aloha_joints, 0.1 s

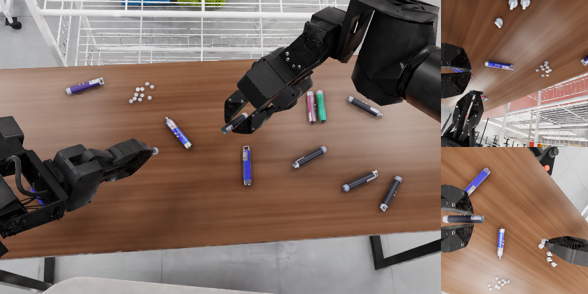R joints -72 -38 96 -73 -15 -14 62, 471 -91 112, -15 46 -88, 79 59 17, 14. L joints -6 54 -38 -116 141 10 29, 416 60 131, 44 -69 -57, 44 -39 81, 3. Camera 145 -10 901, 34 -6 -94, -6 -100 5
[-0.113, 0.947, -0.667, -2.024, 2.464, 0.183, 0.515, 0.03, -1.257, -0.658, 1.684, -1.266, -0.259, -0.240, 1.085, 0.14]

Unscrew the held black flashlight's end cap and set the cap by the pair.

[-0.146, 1.019, -0.666, -1.982, 2.418, 0.280, 0.508, 0.00, -1.293, -0.642, 1.716, -1.184, -0.154, -0.357, 1.121, 0.00]
